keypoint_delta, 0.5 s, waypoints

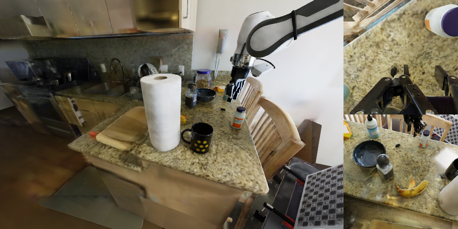R 318 260 568, 0 100 3, -79 2 -61, 46. Camera 378, -1 53 85, 100 2 0

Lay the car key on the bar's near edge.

R505559585500502485500500500
